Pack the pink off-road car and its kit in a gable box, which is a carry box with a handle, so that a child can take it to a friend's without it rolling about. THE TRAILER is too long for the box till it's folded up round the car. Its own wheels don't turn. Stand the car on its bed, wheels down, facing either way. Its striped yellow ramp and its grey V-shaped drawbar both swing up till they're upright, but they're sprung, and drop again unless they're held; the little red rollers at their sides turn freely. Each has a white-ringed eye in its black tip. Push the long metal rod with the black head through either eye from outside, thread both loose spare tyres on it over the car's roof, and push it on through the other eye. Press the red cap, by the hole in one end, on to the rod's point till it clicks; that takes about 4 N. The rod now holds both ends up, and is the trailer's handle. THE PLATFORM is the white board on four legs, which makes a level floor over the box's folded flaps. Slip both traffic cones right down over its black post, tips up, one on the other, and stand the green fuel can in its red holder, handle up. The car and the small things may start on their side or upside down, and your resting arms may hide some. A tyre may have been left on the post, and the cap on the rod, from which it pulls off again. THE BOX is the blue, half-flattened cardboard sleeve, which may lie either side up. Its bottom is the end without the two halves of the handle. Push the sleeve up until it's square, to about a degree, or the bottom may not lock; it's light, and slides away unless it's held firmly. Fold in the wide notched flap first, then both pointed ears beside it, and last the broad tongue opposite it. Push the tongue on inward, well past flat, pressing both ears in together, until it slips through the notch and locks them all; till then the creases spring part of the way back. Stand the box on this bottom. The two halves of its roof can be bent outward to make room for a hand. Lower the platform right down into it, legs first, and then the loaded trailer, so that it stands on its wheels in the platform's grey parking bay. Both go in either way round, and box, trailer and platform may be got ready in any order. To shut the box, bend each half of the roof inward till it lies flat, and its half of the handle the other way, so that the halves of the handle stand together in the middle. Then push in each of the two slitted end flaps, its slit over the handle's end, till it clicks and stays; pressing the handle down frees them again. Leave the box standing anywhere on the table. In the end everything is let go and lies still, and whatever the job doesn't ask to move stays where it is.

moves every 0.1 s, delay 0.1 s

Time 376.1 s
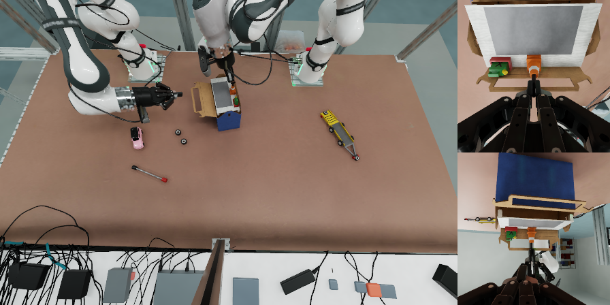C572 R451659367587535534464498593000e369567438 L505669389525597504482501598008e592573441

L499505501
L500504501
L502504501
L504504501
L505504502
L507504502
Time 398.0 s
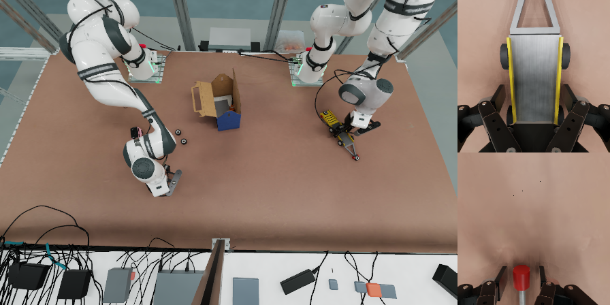C572 R417733288488599505462500408038e386618387 L662733353508599485408501461084e627575415

R501498502 L499496501
R500498502 L499496501
R500498502 L499496501
R500498502 L499496501
R500498502 L499496501
R499498502 L499497501
R499498502 L499497502
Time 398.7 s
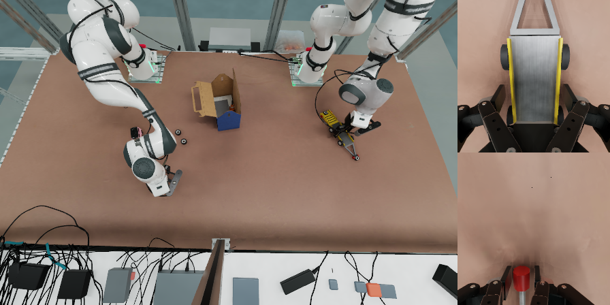C572 R417733288488599505462500408032e386618387 L662733353508598485408501461084e627575415

R499498502 L499498503
R499498502500500500468 L499499503500500501491
R499498502500500500468 L499500504500500501491
R499499502500500500468 L499501504500500501492
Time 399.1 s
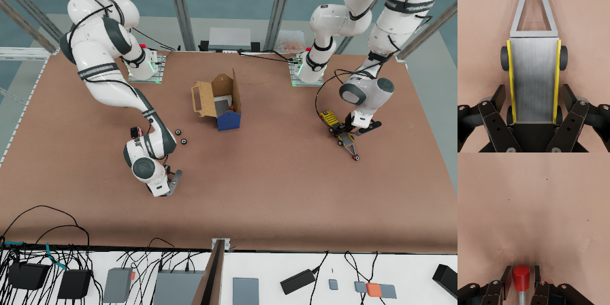C572 R417733288488599505462500408026e386618387 L662732353508598484408501461079e627574415

R499499503501500500481 L498501503
R500500503501500500481 L497501501
R500500503501500500481 L497500499
R500500503 L498500499
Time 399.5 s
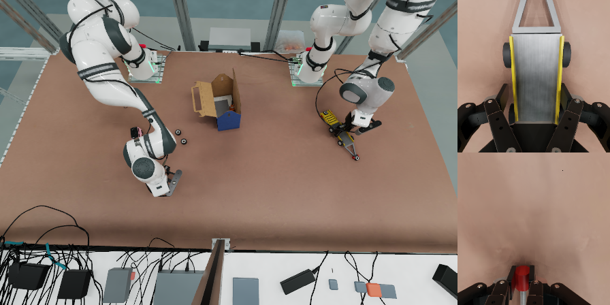C572 R417733288488599505462500408020e386617388 L662732354507598484408500461075e628574416

R500500503
R500499502
hold
R500490501 L501500500500500500460
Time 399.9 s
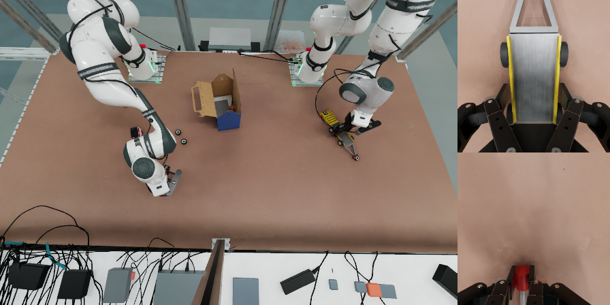C572 R417733288488599506462500408020e386617388 L661732354507598484408500461075e628574416

R501481501 L501500499500500500460
R501476500500504500490 L500489499500500500460
R501476500500509499490 L499477499500500500460
R501483501500514499490 L485473492501506500460
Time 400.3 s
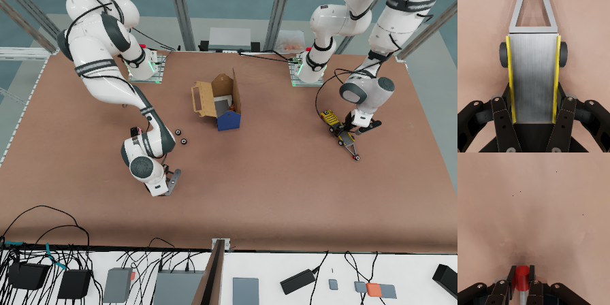C572 R416728288487599506460500408020e386615388 L662732354507598484408500461063e628573417

R502492501500518499490 L470471486500510500460
R502498500500518499490 L462477484500511501490
R502502498500518498490 L458483483500512500490
R503502497500517498490 L459488482500513500490
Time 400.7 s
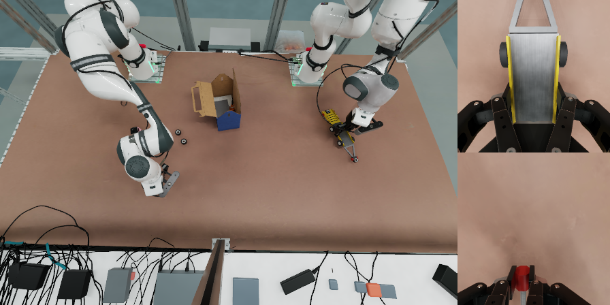C572 R416724289487599507446499416020e386613389 L655725349505598483404500471063e625570423

R504502495500518498490 L460490480500515499490
R504501494500513498490 L471493483501511499490
R505501493500514499490 L469492480501512499490
R506502493500515499490 L466492477500513499490
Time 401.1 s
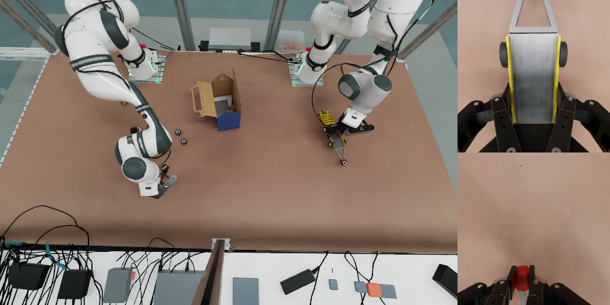C572 R415724290489599509433500426020e386613389 L643723346502599483401499485063e624569426

R506503492500517498490 L460491474500515499490
R507505491500513498490 L468492478500513498490
R506506491499513498490 L467493478500514498490
R506507490499515498490 L465493478500515498490
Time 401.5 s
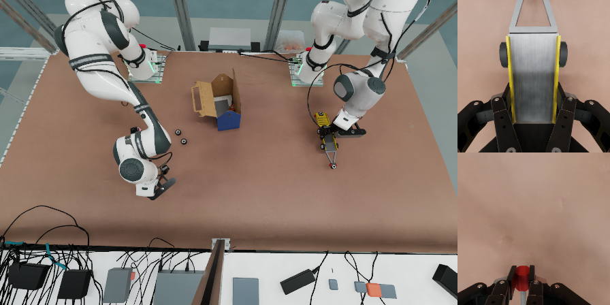C572 R415723290490599511423499436020e386613389 L632721341499598482400499497063e622569426

R506508490499517498490 L460494477501517498490
R506507490499513498490 L468495480501514498490
R506507490500513498490 L467496479501514497490
R507507490500515498490 L466498479500514497490
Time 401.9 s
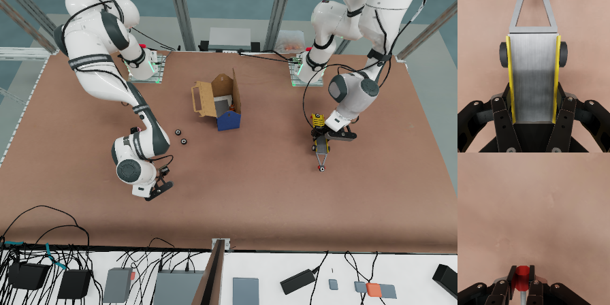C572 R415723290492599512415499448020e386613389 L621719337496598482401498511063e620569426

R507507489500517498490 L461499478500516497490
R507508489500513498490 L468502481501513497490
R506508489500513498490 L467504480501513496490
R506508490499514498490 L465505479501514496490
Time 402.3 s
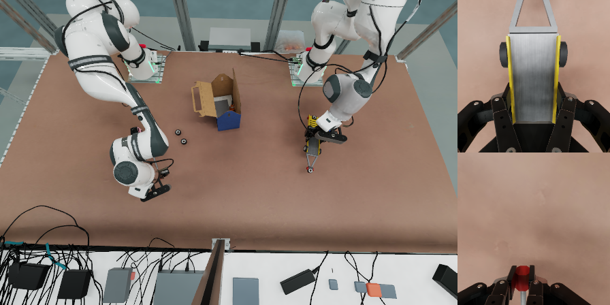C572 R415722290494599513408499460020e386614389 L609716334493598482403497524063e618570426

R506508490499517498490 L460506478501516496490
R506507490499513498490 L468507480501513496490
R507507489499513498490 L466508480501513496490
R507507489499515498490 L464508480501514496490
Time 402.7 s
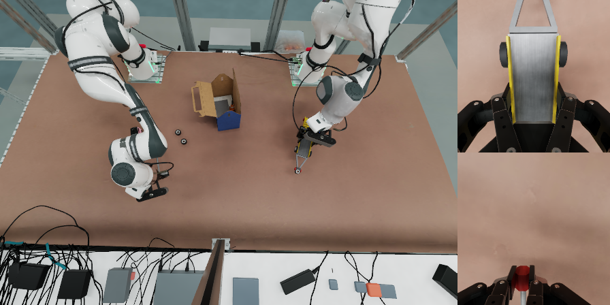C572 R415723290495599514404499474020e385615388 L598715331490598483407497536063e615571425

R507507489499517498490 L459508479500515496490
R506507489499513498490 L466508481500512496490
R506508489499516498490 L464509482500512495490
R506507488499521498490 L463510482501513495490
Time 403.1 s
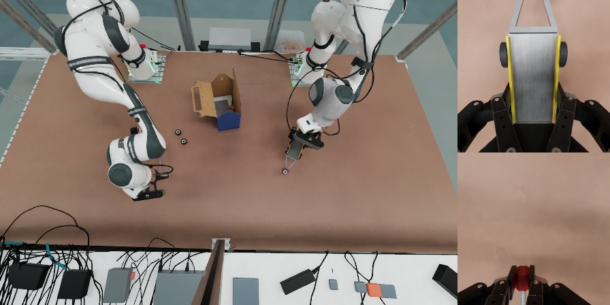C572 R415722290497599514401499488020e385615388 L587715328488598484412497548063e612572423

R506507488499517498490 L472510484501510495490
R506507488499518499490 L469510483501511496490
R507508488499521498490 L466510483500512496490
R507508488498525498490 L461510483500514496490
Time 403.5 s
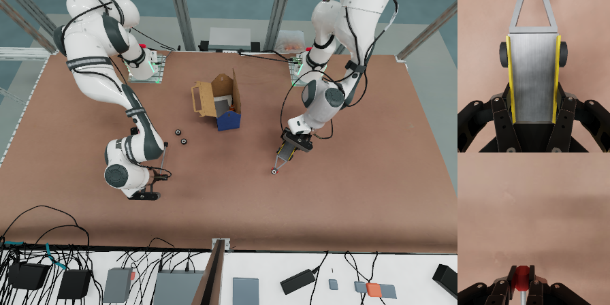C572 R414722290500599515400499507020e385615388 L576715326487598485418497556063e609574421

R506508487498526498490 L456511483500514496490
R506508486498527499490 L454512483500514495490
R506508487498527499490 L453513483500514495490
R506509487497528498490 L453514483500515495490
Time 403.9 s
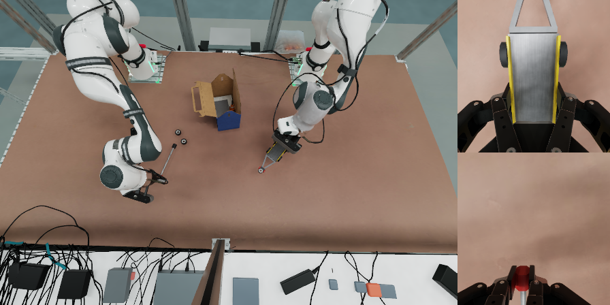C572 R414722289503599515406498533020e385615388 L564714325485598487426497567063e605576419

R506509488497528498490 L454514483500515495490
R504509489497528498490 L455514483500514495490
R504507491498528499490 L455515484500513495490
R504505492498527499490 L454515485500513496490
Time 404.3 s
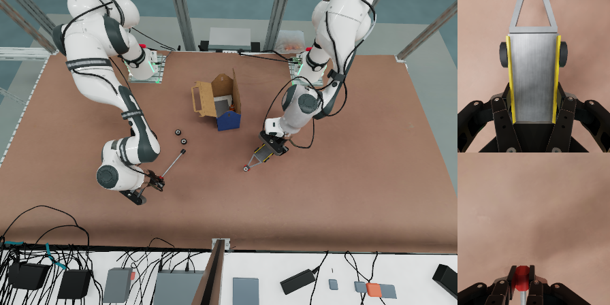C572 R415723288507599512419498559020e385615388 L549714323483598489436498576063e601580416

R504503493498527499490 L453516485500513496490e479526478
R504502494498528498490 L453516485499514495490
R503501495498528498490 L454517485499513495490
R502501495498528499490 L455517485499513496490
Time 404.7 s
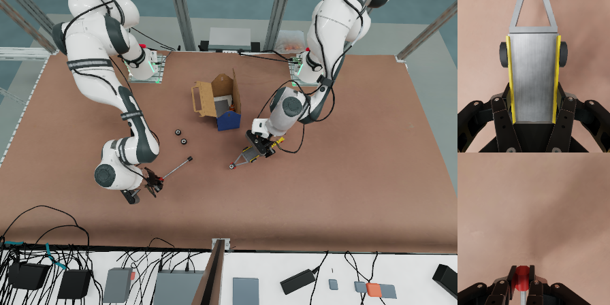C572 R415724286509599510439498579020e385614389 L535715322482598491446498584063e596584412

R502501496498528499490 L455518485499513496490
R503501496497528499490 L454518486499513496490
R503501496497527499490 L453519487499513495490
R503501496498527499490 L452519488499513495490
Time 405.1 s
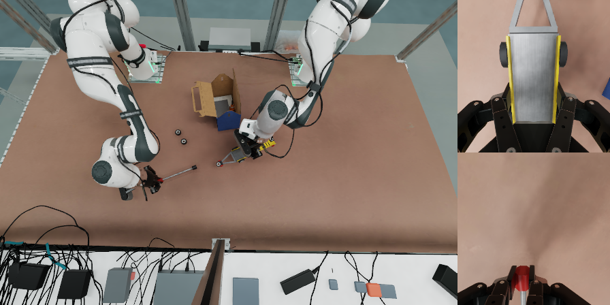C572 R415724286511599506464498593020e386611390 L522715321480598493457498590063e592589409

R503501496498527498490 L452520488499512495490
R503501496498520498490 L452521488499512495490
R503501496498511498490 L452521488498512495490
R503501496498505499490 L452522488498512495490
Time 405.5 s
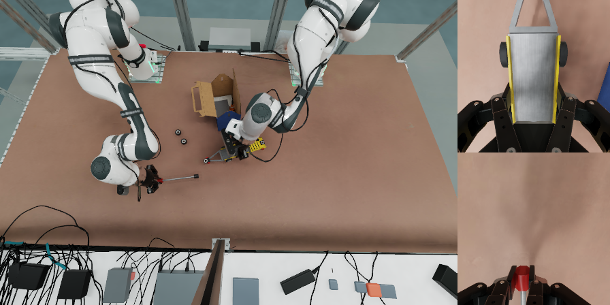C572 R414724286512599503487498599020e387609391 L507716321480598496468497595063e587595406

R504501495498503499490 L452522488498512496490
R504502495498502499490 L452523488498511496490
R504502495498501499490 L455523488498511496490
R504502496 L467522488497508495490
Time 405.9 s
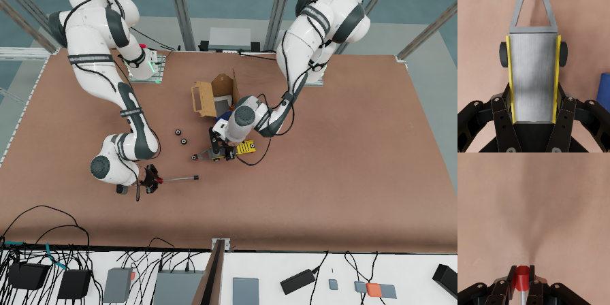C572 R414723285513599503490499599020e387609392 L493717321479598499480497598063e581604403

R502502497 L471523488497507495490
R501502498 L476524489497506495490
R500502498 L478524490497506495490
R500502498 L481524490497505495490
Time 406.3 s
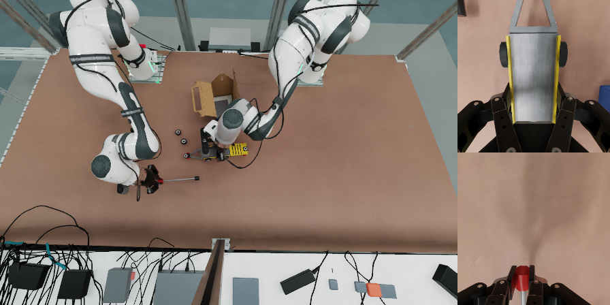C572 R415723285513599501490500600020e388609392 L484719320479598500487497599063e577612402

R500501499 L487526491497504495490
R500501499 L492527492497502496490
R500501499 L496528492497501496490
R500501499 L499528493497501495490
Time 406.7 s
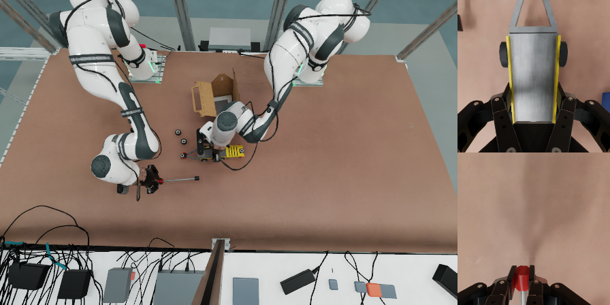C572 R415723285513599501490500600020e388609392 L480721320479598501490497599063e575617401

R500501499 L499527493497501495490
R500501499 L498527493497501496490
R500501499 L498524494497500496490
R500501499 L499522494497500496490
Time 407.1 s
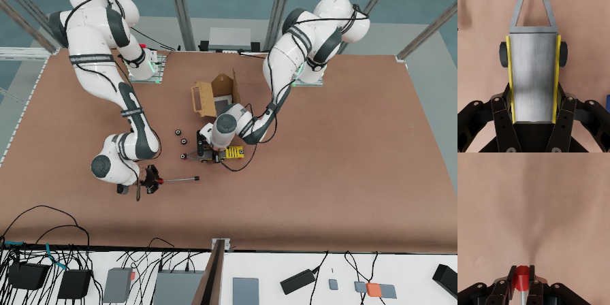C572 R415723285513599501490500600020e388609392 L480724320479598501491497600063e574620400

L499519494497500496490
L499518494497500496490
L499517494497500496490
L499518494497500496490
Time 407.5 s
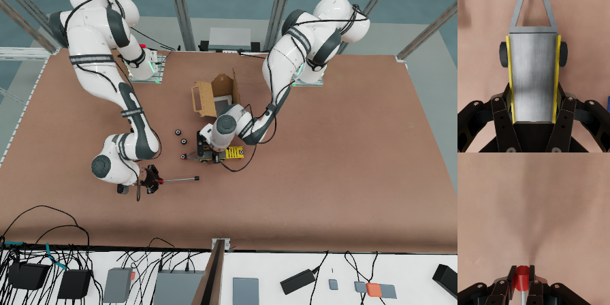C572 R415724285513599501490500600020e388609392 L480725320479598501491497600063e574620400

L499517495497500496490
L498512496498499497490
L498505497499498498490
L500499497
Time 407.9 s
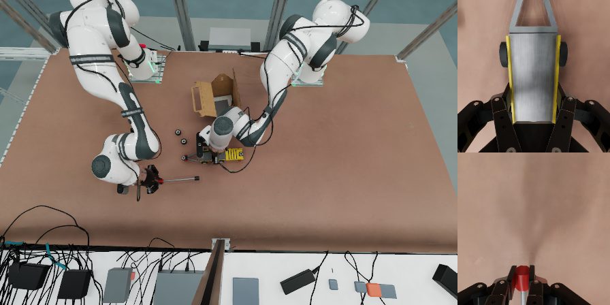C572 R415724285513599501490500600020e388609392 L480730319482598499492499600063e573625399

L502495497
L503495498
L503497500
L503499502
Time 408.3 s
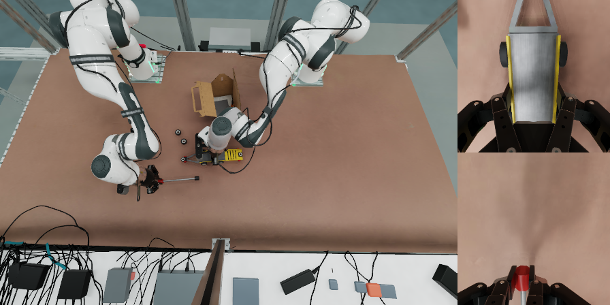C572 R415724285513599501490500599020e388609392 L479729318483598499491500600063e572626399

L502500503
L502500503
L502500503
L502500502
L503500502
L503504502
L502507502
L501510502
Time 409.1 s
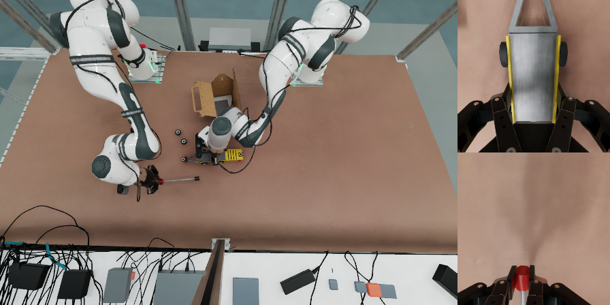C572 R415724285513599501490500599020e388609392 L479730318483599499491500600063e572626400

L500512501
L499510499
L498508498
L496506497
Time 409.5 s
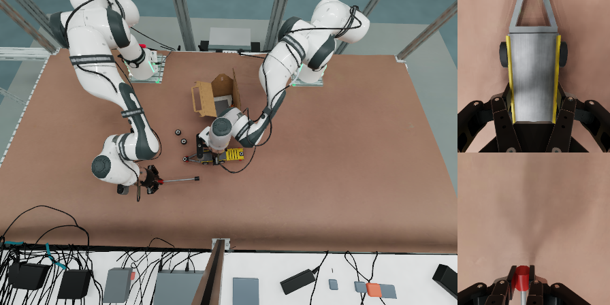C572 R415724285513599501490500599020e388609392 L481732319484599500491499600063e572626399

L496505497
L496504496
L496504496
L496504497
L497503498
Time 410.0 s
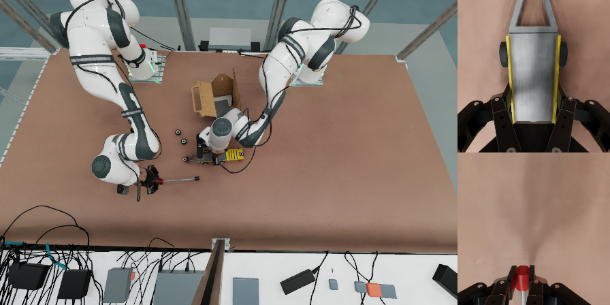C572 R415724285513599501490500599020e388609392 L480732319484599499491499600063e572627399

L497502499
L498501499
L498501500
L498501500500500501526
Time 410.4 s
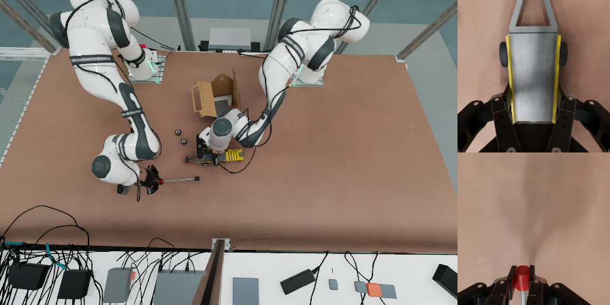C572 R415724285513599501490500599020e388609392 L480733318483599499491500600063e572627399

L498501500500500501526
L499501500500500500526
L499501501500500500518
L500501501500500500505
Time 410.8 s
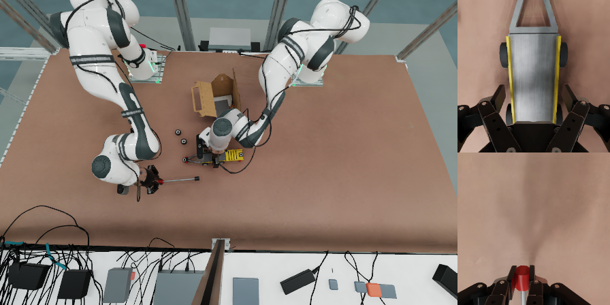C572 R415724285513599501490500599020e388609392 L480733318483599498491500600086e572627399

L500500500
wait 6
R515501502 L502490500
R530501503 L503481500
R544502504 L504472500
R539503503 L505474501
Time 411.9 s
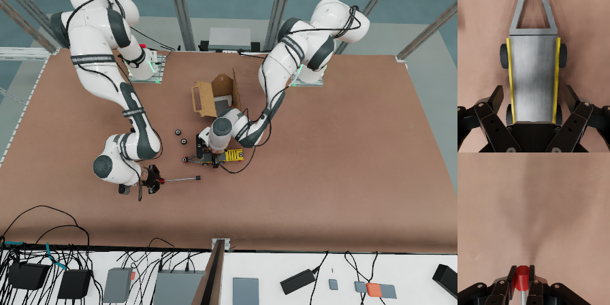C572 R418723285513599501489500599020e389609392 L479732318482598498491501600089e572627400

R541504503 L515474498501500500492
R542505503 L525476495502500500492
R546505502500503500490 L534477492503500500493
R549504503500503500490 L542479487503500501488
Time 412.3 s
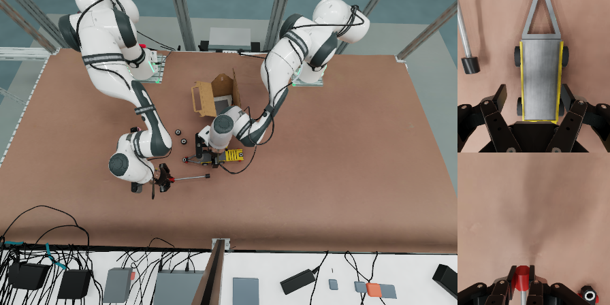C572 R430724287514599502488500599020e393611393 L480725314481598496489502599081e574623399

R551505503499503501490 L546481486503501503488
R550505502499503501490 L547483486503502504488
R537504501 L535487494503502504500
R536505500 L532487496503502505487
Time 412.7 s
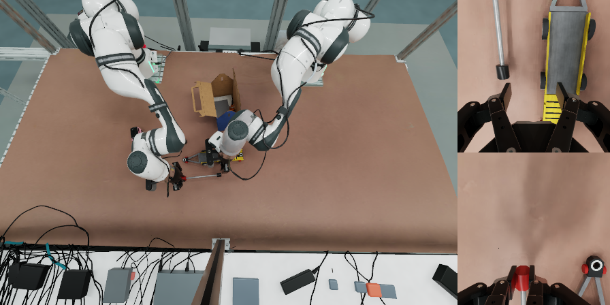C572 R445724289515599501488501599020e398615393 L493721305481598495487503599069e579618397

R534505500 L528488498503502505488
R534505500 L527488498503502506489
R533505500 L526488498503503505500
R525504499 L520489501503503505500
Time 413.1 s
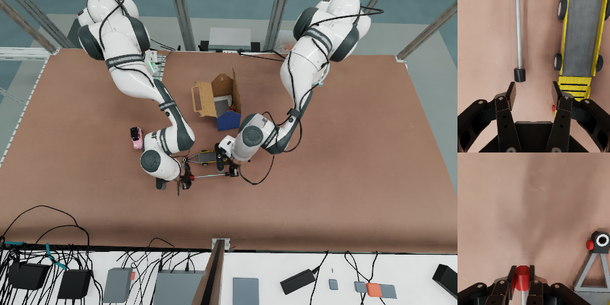C572 R454725290515599501488500599020e401618394 L500719301479598495487503599056e584614395

R517509497 L511491507502503504500
R509512497500502502490 L503492511502503504500
R505514496500502502490 L499494514502503503500
R505514497499502502490 L498494514503503503500
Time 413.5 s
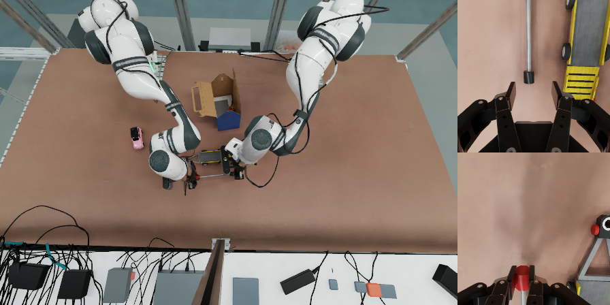C572 R460727290515599502488500599020e404622393 L506718298477597495487502599056e587612394

R505513496499503502490 L500494513502502503500
R504510497499503502490 L501494512502502503500
R504509496499503501490 L502495511502502502500
R504509496499503501490 L503497509
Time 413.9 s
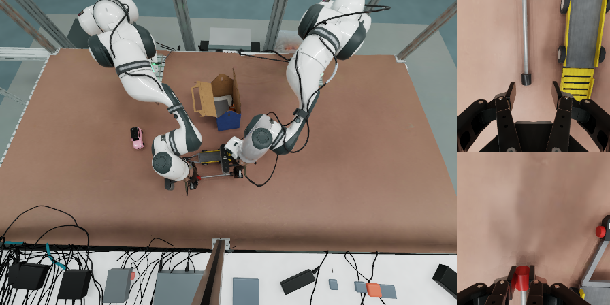C572 R461730290515599502488499599020e404625393 L505717299475597496488501599056e587611394

R503509497499503501490 L503499505
R503507497499503501490 L502501502
R503505496498503501490 L500502500
R503503496498503501490 L499502499
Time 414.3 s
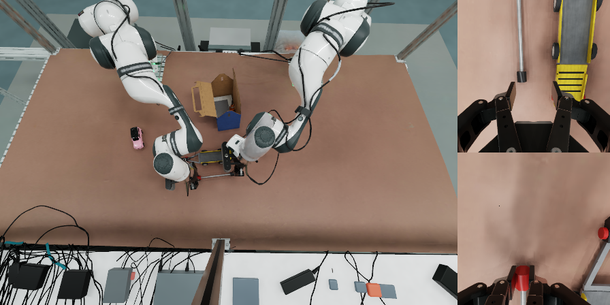C572 R461732291514599503488499599020e404627392 L506716301474597497489500599056e588609395

R503502496498503501490 L498502498
R503502496498503501490 L498501498
R503502496498503501490 L498501498
R503502495 L498501498
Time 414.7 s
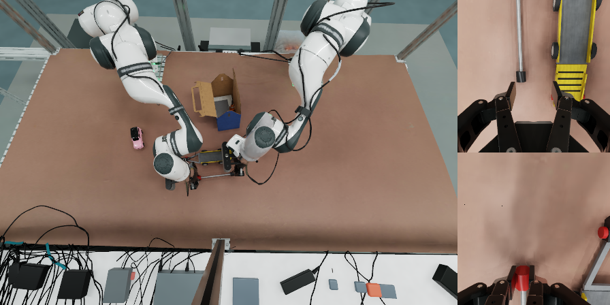C572 R461732291514599503489499599020e404627392 L506716302474597498489500599056e588609395

R501502496 L498501498
R500502497 L498501498
R499501498 L498501498
R499500498 L498501498
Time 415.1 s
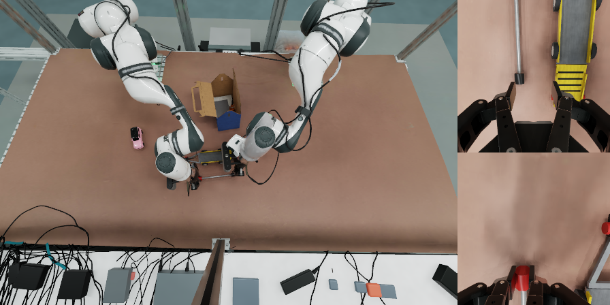C572 R462733290514599501491500600020e405627392 L506716302474597497489500599056e588609395

R499500499 L498501498
L498501498
L498501498
L498501498
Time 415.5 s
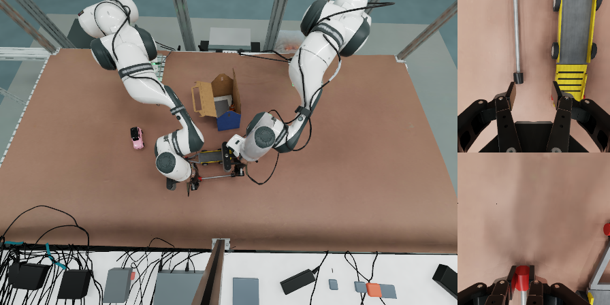C572 R462733289513599500491501600020e405628392 L506716302474597497489500599056e588609395

L498501498
L498501498
hold
hold
hold
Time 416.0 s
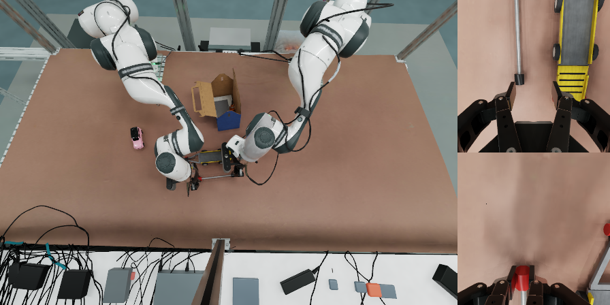C572 R462733289513599500491501600020e405628392 L505716301474597497489500599056e588610394

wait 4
L502500501
L507503487
L513507474
L513507475
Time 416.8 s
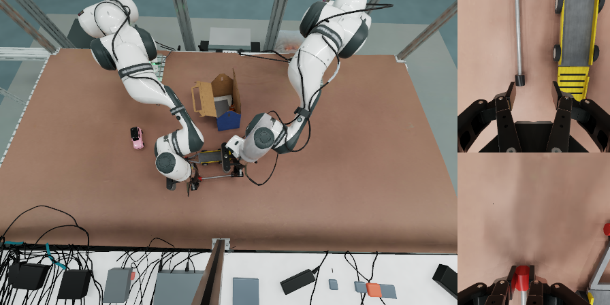C572 R462733289513599500491501600020e405628392 L505716300474597497489500599056e588611394

L510516480
L505524489
L501529495
L500528497
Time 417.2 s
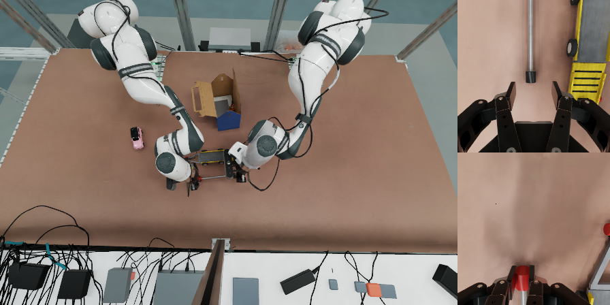C572 R462733289513599500491501600020e405628392 L508721295475597497488500599056e588616391

L499521496
L498517495
L497513495
L497511496
